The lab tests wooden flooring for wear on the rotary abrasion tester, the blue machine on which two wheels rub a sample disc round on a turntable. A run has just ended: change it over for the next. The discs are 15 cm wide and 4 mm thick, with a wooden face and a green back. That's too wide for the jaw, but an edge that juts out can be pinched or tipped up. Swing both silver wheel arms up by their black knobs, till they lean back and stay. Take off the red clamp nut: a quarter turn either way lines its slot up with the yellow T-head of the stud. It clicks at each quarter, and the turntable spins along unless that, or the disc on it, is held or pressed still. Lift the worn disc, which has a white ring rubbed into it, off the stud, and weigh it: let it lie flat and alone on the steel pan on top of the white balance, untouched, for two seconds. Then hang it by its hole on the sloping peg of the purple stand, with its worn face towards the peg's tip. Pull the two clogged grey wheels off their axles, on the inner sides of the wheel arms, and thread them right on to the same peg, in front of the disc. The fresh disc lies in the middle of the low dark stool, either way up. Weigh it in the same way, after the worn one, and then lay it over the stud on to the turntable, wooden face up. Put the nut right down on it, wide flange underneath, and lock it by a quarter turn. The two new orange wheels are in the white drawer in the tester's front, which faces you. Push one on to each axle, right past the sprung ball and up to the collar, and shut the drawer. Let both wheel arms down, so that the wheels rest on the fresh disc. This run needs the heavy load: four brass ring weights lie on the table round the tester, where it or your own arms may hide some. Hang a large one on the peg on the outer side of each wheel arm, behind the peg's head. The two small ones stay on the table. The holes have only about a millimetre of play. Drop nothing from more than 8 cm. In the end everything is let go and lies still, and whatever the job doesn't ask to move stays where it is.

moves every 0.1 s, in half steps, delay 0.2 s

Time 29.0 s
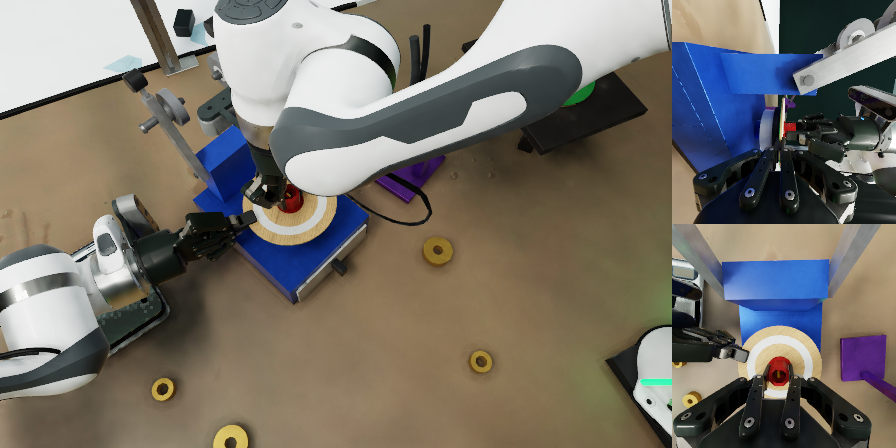C565 R481663338500600499570500572033e588550308 L468665331590500544500400500005e368575234

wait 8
R500502500
hold
R500502500500464500490
R500502500500428500490
R500502502500420500490
R500502502500420500490
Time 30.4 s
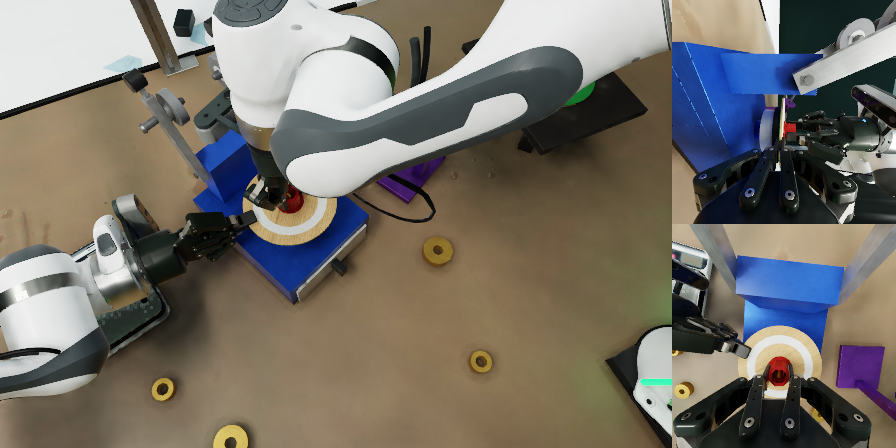C565 R481663338500600500554500584033e588550309 L468665331590500544500400500005e368575234

R502502500500420500490
R502502500498420498490
R502502502498418498490
R500502502498420498490
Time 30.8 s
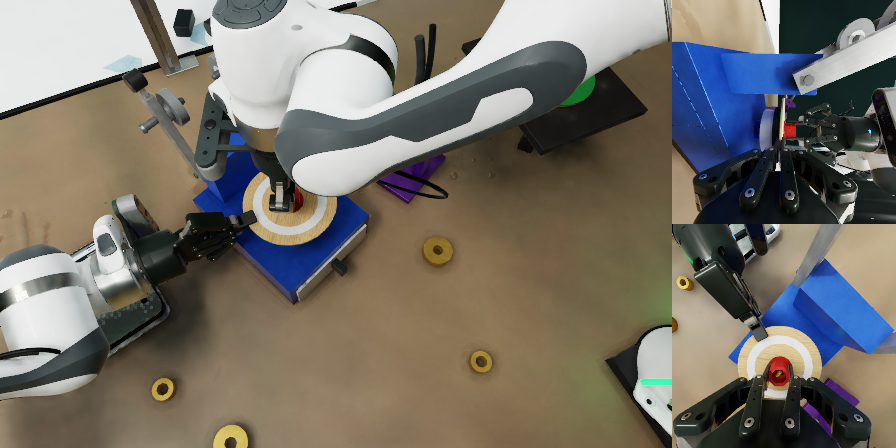C565 R481663338500600500495500600033e589551312 L468665331590500544500400500005e368575234

R502502502498420500490
R502504502500418500490
R502504502500456500490
R502502502500492500490
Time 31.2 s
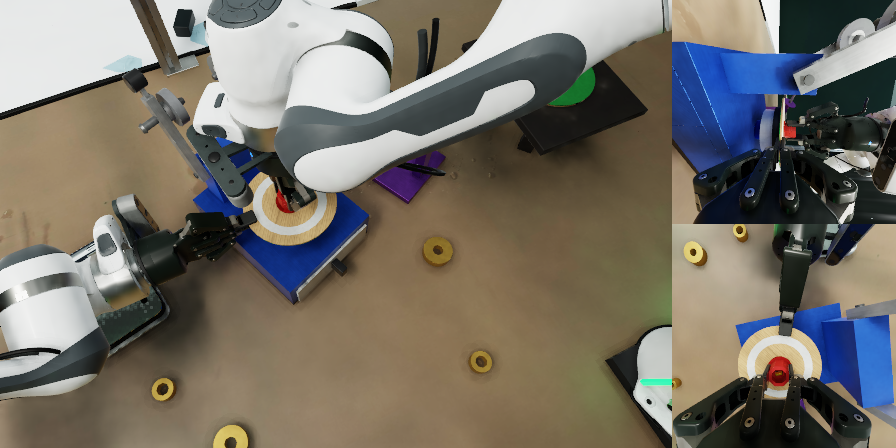C565 R481663338500600500437500578033e590552315 L468665331590500544500400500005e368575234

hold
R502502502
R502504502
R502502502
R502502502
hold
R502488502
R502474502
R502454502 L502486500
R502440502 L502472500
